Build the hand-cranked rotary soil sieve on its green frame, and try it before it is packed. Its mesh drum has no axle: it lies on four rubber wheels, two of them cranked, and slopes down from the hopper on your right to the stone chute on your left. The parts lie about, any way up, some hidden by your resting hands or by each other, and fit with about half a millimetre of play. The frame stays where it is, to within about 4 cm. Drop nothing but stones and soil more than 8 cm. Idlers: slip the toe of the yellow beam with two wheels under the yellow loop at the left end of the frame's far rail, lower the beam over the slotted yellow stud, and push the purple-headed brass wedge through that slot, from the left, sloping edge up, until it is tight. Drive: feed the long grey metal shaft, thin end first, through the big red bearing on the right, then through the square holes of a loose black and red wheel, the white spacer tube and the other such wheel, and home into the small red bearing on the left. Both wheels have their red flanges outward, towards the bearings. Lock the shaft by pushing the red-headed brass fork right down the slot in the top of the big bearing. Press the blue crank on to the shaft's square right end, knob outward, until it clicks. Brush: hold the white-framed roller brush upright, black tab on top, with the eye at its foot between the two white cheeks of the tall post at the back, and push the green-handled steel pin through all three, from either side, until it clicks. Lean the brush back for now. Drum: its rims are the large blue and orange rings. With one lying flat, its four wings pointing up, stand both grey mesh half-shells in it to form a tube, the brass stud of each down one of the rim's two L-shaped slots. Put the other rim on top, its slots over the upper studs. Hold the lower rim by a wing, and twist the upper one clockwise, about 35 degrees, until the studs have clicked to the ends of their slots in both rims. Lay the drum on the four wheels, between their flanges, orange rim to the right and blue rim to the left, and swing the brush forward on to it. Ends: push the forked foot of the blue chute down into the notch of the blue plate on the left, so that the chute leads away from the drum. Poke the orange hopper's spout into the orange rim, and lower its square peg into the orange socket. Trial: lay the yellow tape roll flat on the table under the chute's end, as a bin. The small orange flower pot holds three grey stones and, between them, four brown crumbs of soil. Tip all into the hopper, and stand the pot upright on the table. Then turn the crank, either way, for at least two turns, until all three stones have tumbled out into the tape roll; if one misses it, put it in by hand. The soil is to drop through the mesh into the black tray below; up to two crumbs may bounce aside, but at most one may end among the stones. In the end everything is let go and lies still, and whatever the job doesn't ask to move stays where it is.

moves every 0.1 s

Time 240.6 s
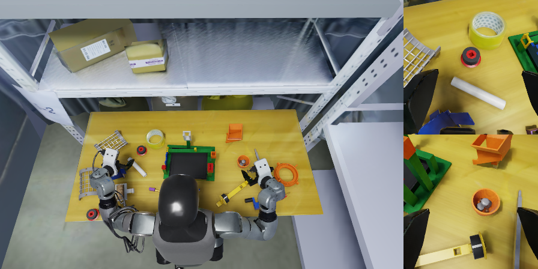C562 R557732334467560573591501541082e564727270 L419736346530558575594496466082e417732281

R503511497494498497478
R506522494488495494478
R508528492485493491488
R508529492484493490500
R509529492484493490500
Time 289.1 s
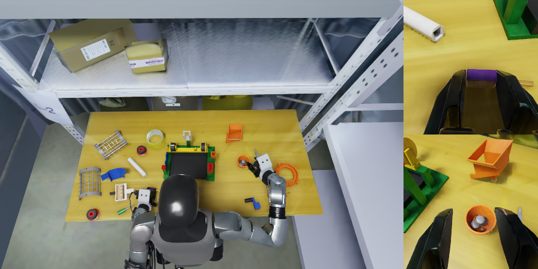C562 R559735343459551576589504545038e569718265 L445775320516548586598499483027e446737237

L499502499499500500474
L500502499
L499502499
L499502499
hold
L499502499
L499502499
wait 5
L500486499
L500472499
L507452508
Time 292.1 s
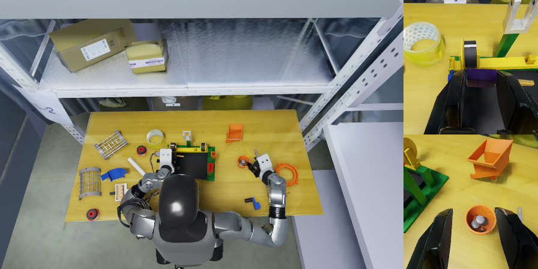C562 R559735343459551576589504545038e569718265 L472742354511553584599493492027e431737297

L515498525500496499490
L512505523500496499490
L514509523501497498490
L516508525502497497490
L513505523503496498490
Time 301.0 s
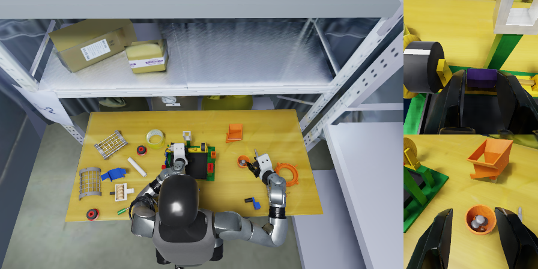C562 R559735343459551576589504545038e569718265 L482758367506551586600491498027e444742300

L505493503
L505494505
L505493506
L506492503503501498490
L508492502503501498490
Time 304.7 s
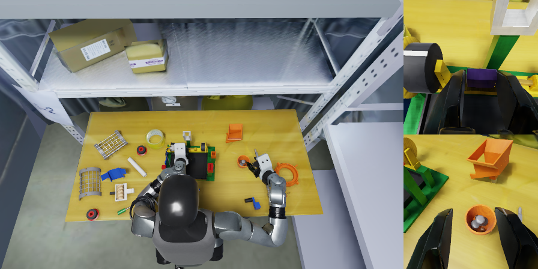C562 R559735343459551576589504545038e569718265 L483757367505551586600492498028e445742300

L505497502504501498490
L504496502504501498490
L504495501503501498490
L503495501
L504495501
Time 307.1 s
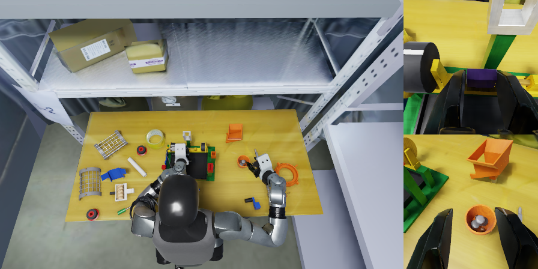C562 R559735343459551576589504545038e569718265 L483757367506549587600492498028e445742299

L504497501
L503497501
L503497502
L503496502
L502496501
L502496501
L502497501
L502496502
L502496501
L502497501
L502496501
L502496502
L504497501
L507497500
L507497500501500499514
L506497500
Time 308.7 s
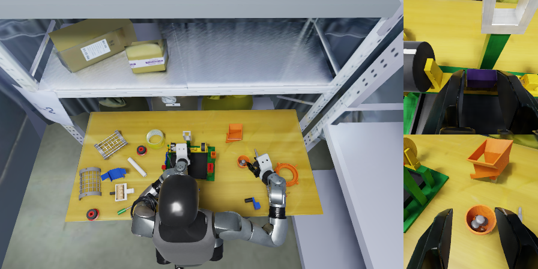C562 R559735343459551576589504545038e569718265 L485757367506549587600492498034e446742300

L503497500
L498498502501499500492
L499499502501499500491
L498499501501499500495
L498500501
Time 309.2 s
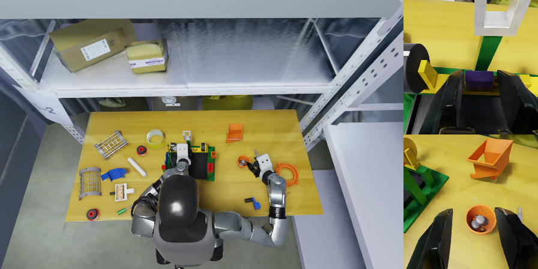C562 R559735343459551576589504545038e569718265 L486756367507548587600491497032e447742300

hold
L498500501
L501500501
L505500500
L504500501
L503500501
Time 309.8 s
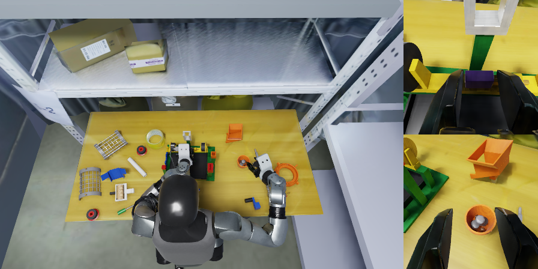C562 R559735343459551576589504545038e569718265 L488756367508548587599490496032e448742300

L504499501
L504499501
L504499501
L507499501
L508499500
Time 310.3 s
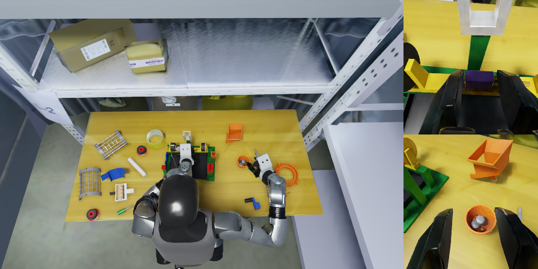C562 R559735343459551576589504545038e569718265 L489756367505549587600492499032e450742300

L507499500
L507499499
L507499499
L507499499
L507499499
L507499499
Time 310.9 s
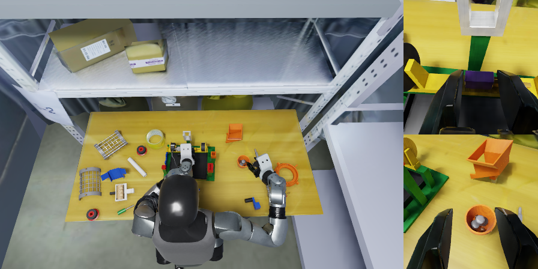C562 R559735343459551576589504545038e569718265 L489756367504548588600493500032e451742301

L506498500
L506498500
L505498499
L505498499
L505498499
L505498499
L505498499
L505498499
L505498499
L505499499
L505499499
L504498499
L504498500
L502498500
L501498500500500499500
L501498500500500500505
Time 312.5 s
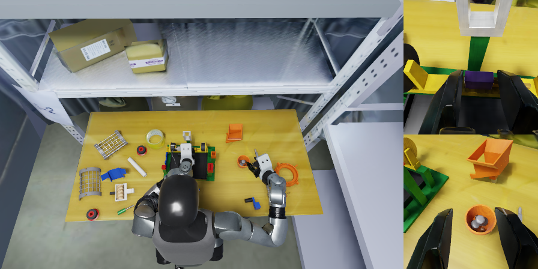C562 R559735343459551576589504545038e569718265 L489756367504548587600493499034e451742301

L501498500501500500505
hold
hold
L499499501
L499499501
L498499501
L498499501
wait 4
R509508490494502498510 L498493489
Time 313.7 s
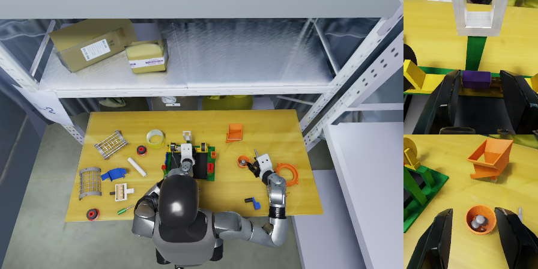C562 R559736343460552575589504545040e569717265 L490756367505548588600492499038e451742300

R517517480488504496510 L496487478500499500500
R518516481488505496506 L496487477
R517513483489505495500 L477489484498498504500
R518514482488504495500 L465487489498499504500
R519516480487504495500 L460485489498500504500
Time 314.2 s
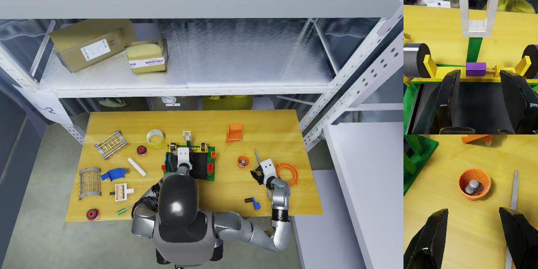C562 R566743334468568566592505539047e570713261 L487747359510546588599490494038e446743298

R520515480488505495500 L460485490498501504500
R519515480488505495500 L458485491498502504500
R520515480488505495500 L456484492498502504500
R514511486491503496500 L466490494498501503500e479494494
R514512485491504496500 L466491494498501502500e477493491
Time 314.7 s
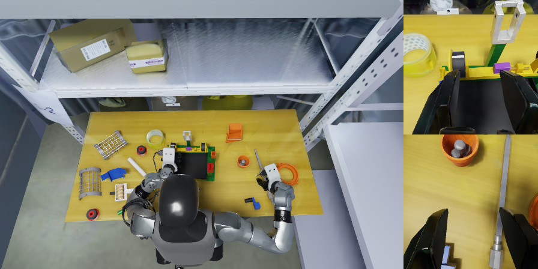C562 R573749327477580556594505533047e570709260 L474740354516547587599491487038e434740296

R516515482489504496500 L461491493498501503500
R519518479487505495500 L453487492499501504500
R514513484490503497500 L466491494
R514513483490504497500 L465492495499501502500
R516515481489504496500 L460493494500502502500
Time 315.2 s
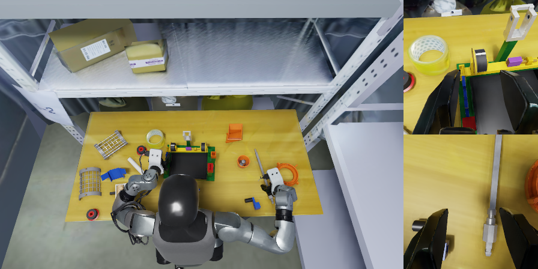C562 R580755320484588545596504527047e571707260 L461735350522548585598492479038e423735289

R519518478487505495500 L450491493500502504500
R515513483490504496500 L462491496
R515513482489504496500 L461493497500500503500
R517515480488504496500 L456497495498500503500
R519518477486505495500 L446498494498500505500e486485472
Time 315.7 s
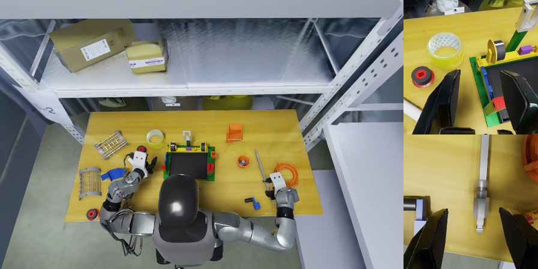C562 R586761313492595531598501522047e571705261 L448733345530549582595492470038e416730278

R515514482490504496500 L457496497499498504500e489486479
R509509488494502497500 L456498497500498504500
R506507493496501498500 L454500495500500503500
R505506495497501499500 L445504493499499505500
R505505496 L455502496499498505500
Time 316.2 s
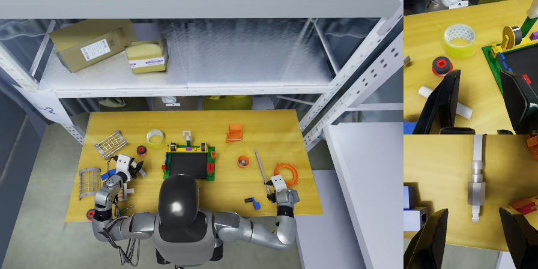C562 R588765310494597524598501520047e571705263 L434734341535550579593492464038e414727268

R504504497 L460500498500498505500
R503503498 L464500498500498504500
R503503498 L464502498500498504500
R503503497 L468500499501498503500
R503502497 L472500499500497504500
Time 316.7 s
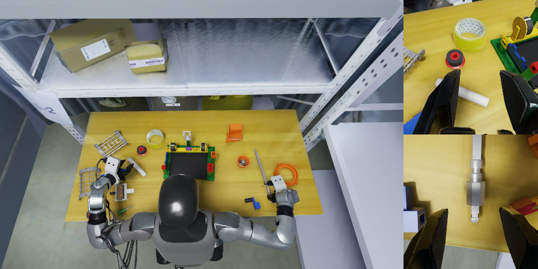C562 R588766310494597524598501520047e571706263 L424735339538550578591493460038e413724263

R503502497 L475500499500497504500
R503502497 L478500500500497504500
R503503497 L479500500500496503500
R502503497 L480500500499496503500
R502502498 L482500500499496503500
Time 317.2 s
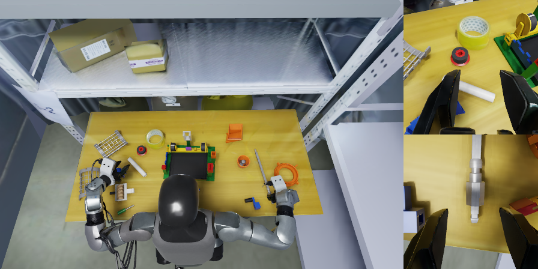C562 R589766310494597523598501520047e571706263 L420735338539549578591493458038e413723261

R502504498 L484500501499496504500
R502506498 L486499501499496504500
R502506497 L487500501499495503500
R503504497 L488500501499495503500
R503502497 L488500501499495503500
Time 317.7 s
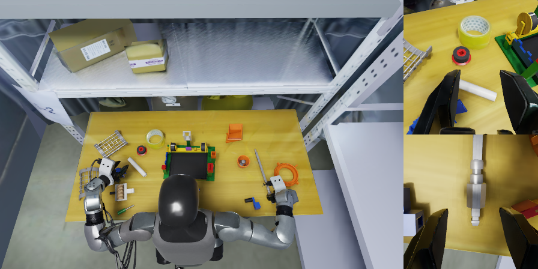C562 R588768310494597524598501520047e571707264 L420735338539549578591494458038e412723261

R503501497 L488500501499495503500
R502501497 L488500501499496503500
R503501497 L488500501499496503500
R503501498 L488500501499495503500
R503501498 L488500501498495503500
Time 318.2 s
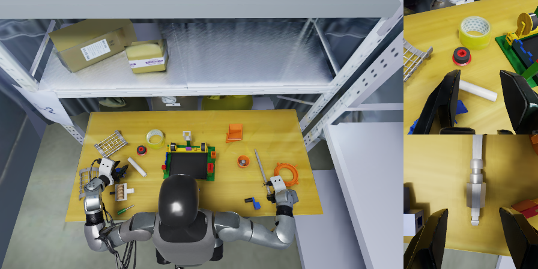C562 R588768310494597524598501520047e571707264 L419735338539549578591494458038e412723261

R502501497 L489500501498495503500
R502501497 L489500501499496503500
R503501497 L489499501499496503500
R503501498 L489499501499496503500
R503501498 L489500501499496503500
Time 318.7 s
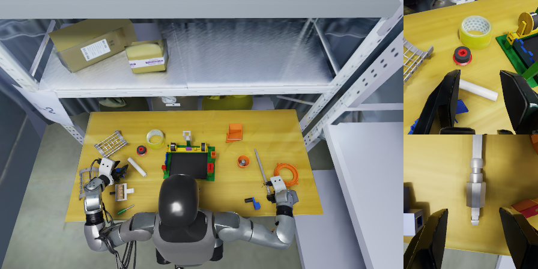C562 R588768310494597523598501520047e571707264 L419735338539549578591495458038e412723261

R503501498 L489500501499496503500
R502501497 L489500501499495503500
R502501497 L488500501499495503500
R502508499 L489500500499495503500
R503514501 L488500500499496503500
R503518500 L488500500499496503500
R504514496 L488500501498495502500
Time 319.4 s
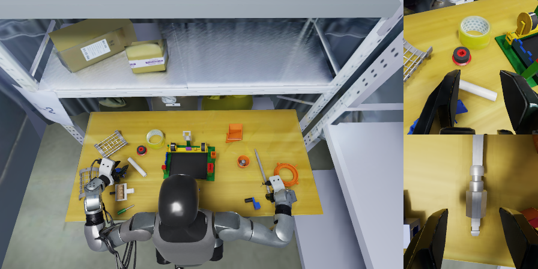C562 R588771311494597524598501520047e571709265 L419735338539549578591495458038e412723261

R503511496 L488500501498495503500
R503510497 L488500501498495503500
R503510498 L489499501499496503500
R503510498498500498500 L489500501499496503500
R503510498 L488499501499495503500
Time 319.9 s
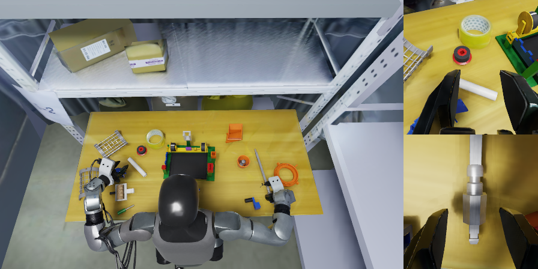C562 R589775311495597524598501519047e571711266 L419735338539550578591494458038e412723261

R502510498 L488500501499495503500
R502509497 L488500501499495503500
R502506496 L489500501499496502500
R503503497 L489500501499496502500
R502501497 L489500501499495503500
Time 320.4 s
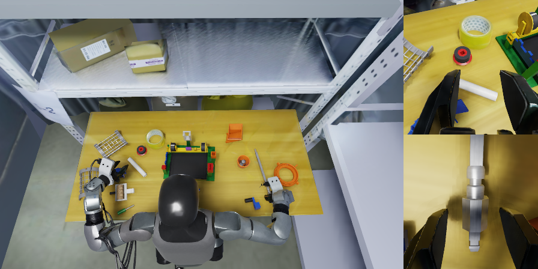C562 R589777312495597523598500519047e571713267 L419735338539549578591495458038e412723261

R502501497 L489500501499495503500
R502501497 L489500501499496503500
R502501498 L489500501499496502500
R502501498 L488500501499496502500
R502501498 L488500501499495502500
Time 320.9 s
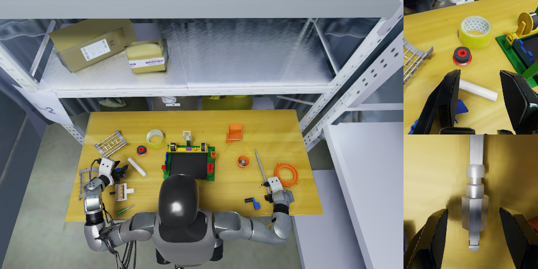C562 R589777311495597523598500519047e571713267 L419735338539549578591495458038e412723261

R502501498 L488500501499495503500
R502501498 L489500501498495503500
R502501497 L489500501498496503500
R502501497 L489500501499496503500
R502501498 L489499501499496503500
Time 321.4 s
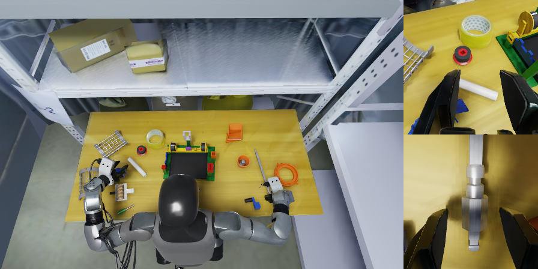C562 R589777312495597523598500519047e571713267 L419735338539550578591495458038e412722261

R502501498 L489500501499495503500
R502501497 L489500501499495502500
R501501497 L489500501499496502500
R501501497 L489500501499496502500
R502501497 L489500501499496503500
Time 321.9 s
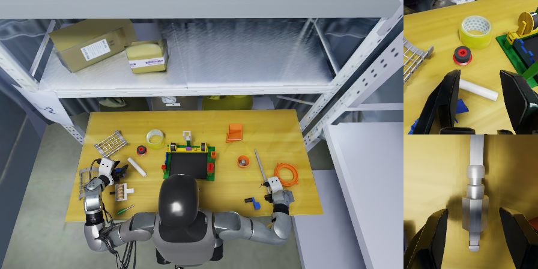C562 R589777312495597523598500520047e571713267 L419735338539549578591495458038e412723261

R504501495499501498500 L489500501499495503500
R504501495 L489500501499495503500
R503501497 L489500501499496503500
R502500499499500500460 L489500500499496502500
R501501498499500500460 L489500501499496502500
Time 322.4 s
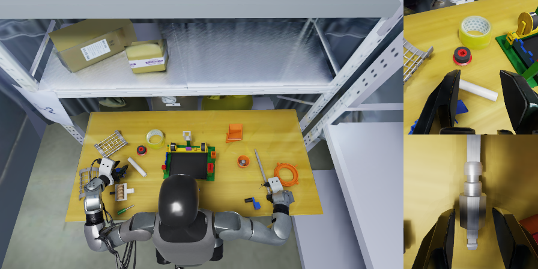C562 R589777311496597523598499519027e570713267 L419735338539549578591495458038e412723261

R502501497499500499467 L488500501499495503500
R502501497499500499479 L488500501498495503500
R502501497499500499479 L488500501498495503500
R502501497499501499479 L489500501498496503500
R502501497 L489499501499496503500
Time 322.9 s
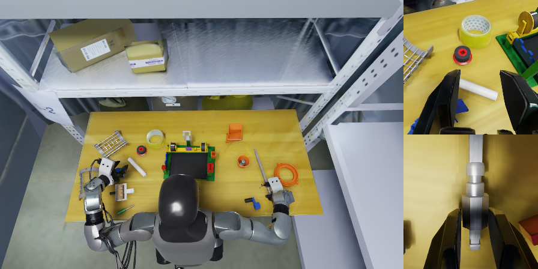C562 R589777311496597523598499519022e570713267 L419735338539550578591495458038e412722261

R501501497 L489499501499496502500
R501501497 L489500501499495502500
R501501497 L489500501499495502500
R501501496 L489500501499495503500
R501501496 L489499501499496503500
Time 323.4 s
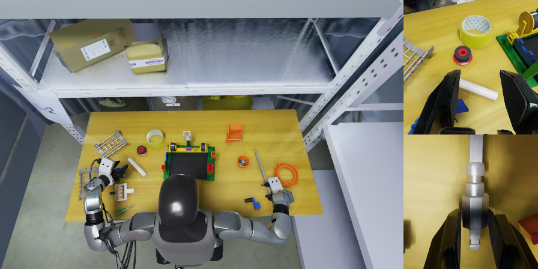C562 R590777311497597523598498519022e570713267 L419735338538550578591495459038e412722261

R501501497 L489500501499496502500
R501501498 L489500501499496502500
R501501498 L489499501499495503500
R501501498 L489500501499495503500
R501501498 L489500501499496503500
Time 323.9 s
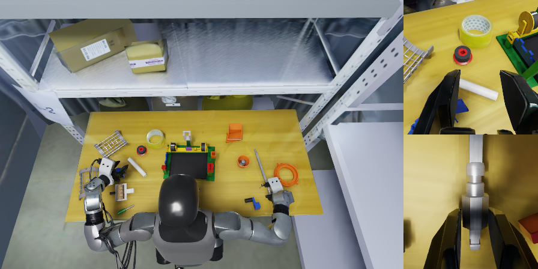C562 R590777311497597523598498519022e570713266 L419736338538550578591495459038e412722261

R501501498 L489499501499496502500
R501501498 L489499501499496502500
L489500501499495503500
L489500501499495503500
R500487499 L489500501499496503500
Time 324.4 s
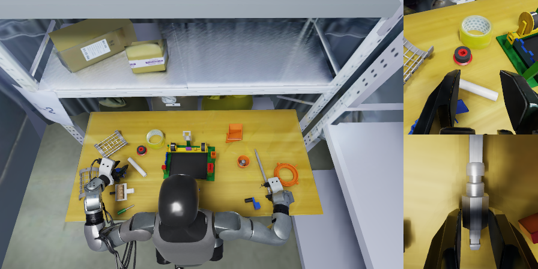C562 R590777311498597522598498519022e571712266 L419735338538550578591495458038e412723261

R500472499 L489500500499496502500
R499466506504495497490 L489500501499496502500
R496466516511488493490 L488500501499495502500
R496469520514485490490 L488500501499495503500
R498468524516483488490 L488500501499495503500
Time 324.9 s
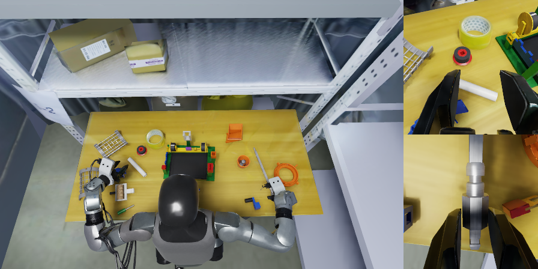C562 R590766310502596528595490528022e571705260 L419735338539549578591495458038e412723261

R499469525516483488490 L489500501499495503500
R500469522515483487490 L489500500499496503500
R500470521515483487490 L489500500498496502500
R500471520515483486490 L488500501498495502500
R500473519515484486490 L488500501499495503500
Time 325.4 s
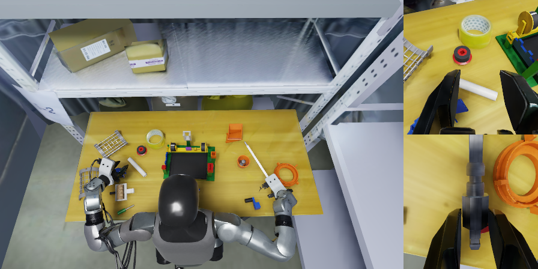C562 R589756317508588547583468545022e569703254 L419736338539550578591494458038e412723261

R500473519515484486490 L489499501499495503500
R499475518515483486490 L489499501499496503500
R499476517515483486490 L489499501499496502500
R499478516514483487490 L489500501499496502500
R499480515514484487490 L488500501499495503500
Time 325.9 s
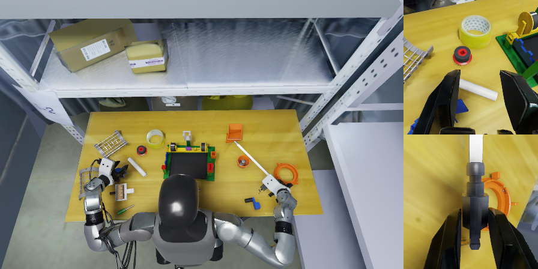C562 R588748323509575566564445554022e567705249 L419735338539549578591494458038e412723261

R500482514513484486490e496510495 L489500501499495503500
R499484513513484486490 L489500501499495503500
R498487513513484487490 L489500501499496502500
R498490511512484487490 L489500501499496502500
R497491511513484487490 L489500501499496502500
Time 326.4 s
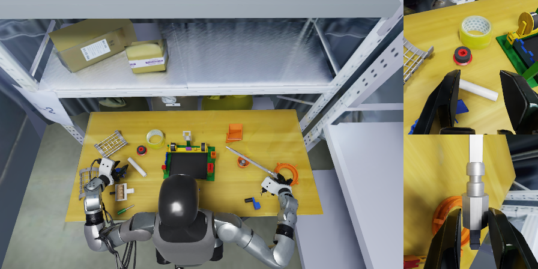C562 R588743328505559581539425553022e566709249 L419735338539549578591495458038e412723261

R497492511512485488490 L489500501499496503500
R496494511512485488490 L489500501499495503500
R497495510512484488490 L488500501498495503500
R496497510512484488490 L489500500498495503500
R496498509511484488490 L489500500499496502500
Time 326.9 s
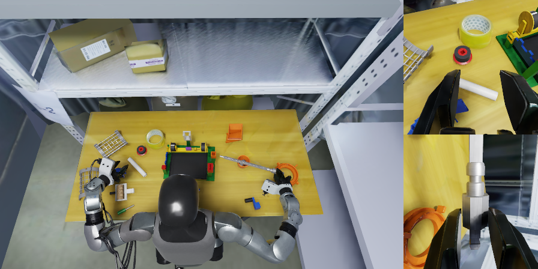C562 R588741333495542590514411543022e567713253 L419736338538550578591495459038e412722261

R495499509511484488490 L489499501499496502500
R496500509511484488490 L489499501499496502500
R497501504507489493490 L488500501499495503500
R497503502505492495490 L489500501499495503500
R496501503506492495490 L489500501499495503500
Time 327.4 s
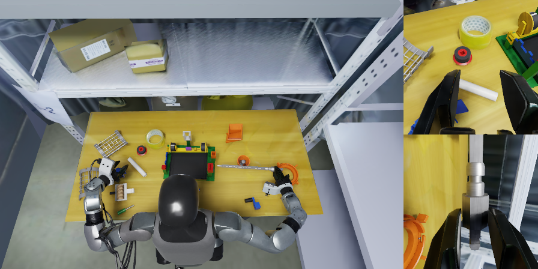C562 R587742337483531594495405531022e569715261 L419735338538549578591495458038e412723261

R496501504505493496490 L489500501499496502500
R497504501502496498490 L489500501499496502500
R497505500 L489500501499496502500
R497502501 L489500501499495503500
R497501501 L488500501498495503500
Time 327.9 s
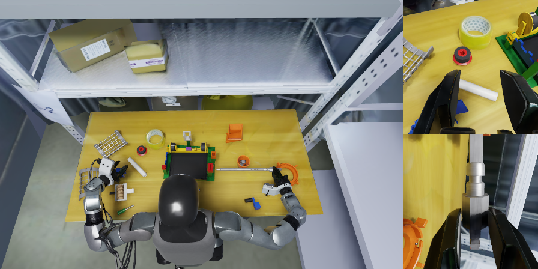C562 R586744337480530593491405529022e569716263 L419735338539549578591495458038e412723261

R498498501 L489500501499496503500
R498496502 L489500501499496502500
R498496502 L489499501499496502500
R498496502 L488501500498495502500
R498496502 L488500501499495503500
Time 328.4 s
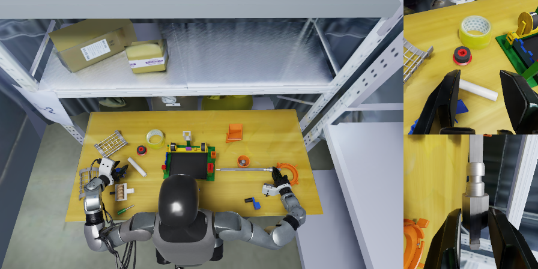C562 R586745337480531593491405529022e569716263 L419735338539549578591495458038e412722261

R498496502 L488500501499495503500
R498495502 L489500501499495503500
R498495502 L489500501499496503500
R498496501 L489500500499496502500
R499496501 L488500501499495502500
R499496501 L488500501499495502500
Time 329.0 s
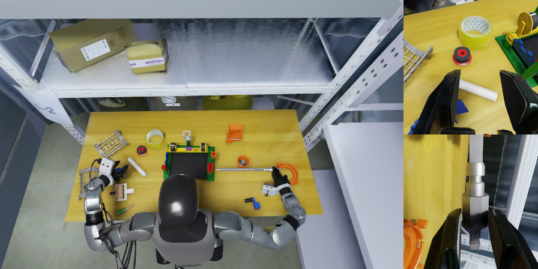C562 R586745337480530593491405529022e569716263 L419735338539549578591495458038e412722261

R499496501 L488500501498495503500
R499497501 L488500501498495503500
R499497501 L488500501499495503500
R498497501 L489499501499496502500
R498497501 L489499501499496502500
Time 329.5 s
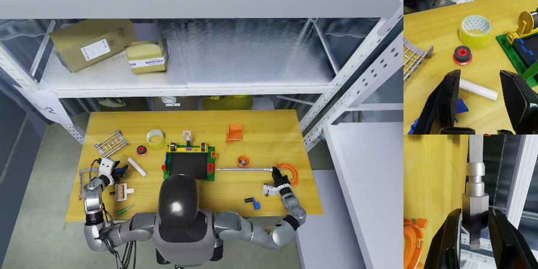C562 R586745337480530593491405529022e569716263 L419736338539550578591495458038e412722261

R496497503 L489499501499495503500
R495498505500500500490 L489499501499495503500
R494498506 L489499501499496503500
R495496506 L489500501499496502500
R497495504 L489500501499496502500
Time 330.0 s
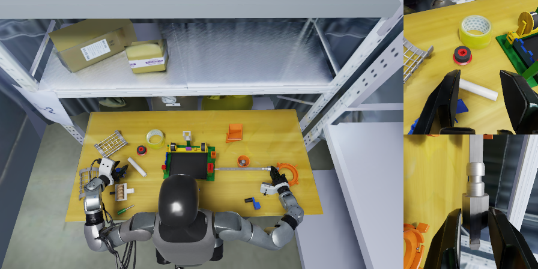C562 R584746338480531593490405530022e569717263 L419735338539550578591495458038e412722261

R499495502 L489500501499496503500
R499495502 L489500501499495503500
R499495502 L488500501499495503500
R499495502 L489500501499496503500
R499496501 L489500500499496502500
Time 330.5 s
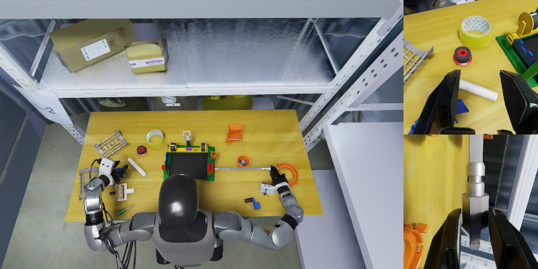C562 R584745338480531593490405530022e569717263 L419735338539549578591495458038e412722261

R499496501 L488500501499495502500
R499496501 L488500501499495502500
R499496501 L488501501498495503500
R499496501 L488500501498495503500
R499496501 L488500501498495503500
R499496501 L489500501499496502500
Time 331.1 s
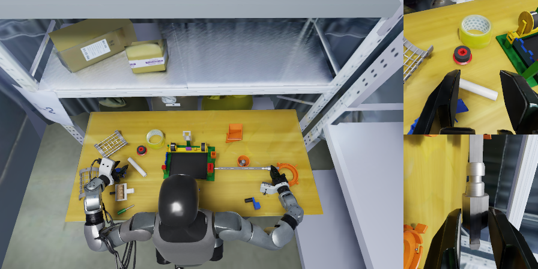C562 R584745338480530593491405529022e569717263 L419736338539550578591495458038e412722261

R500497501 L489499501499496502500
L489499501499496503500
L489500501499495503500
L489500501499495503500
R500499501 L489500501499496503500
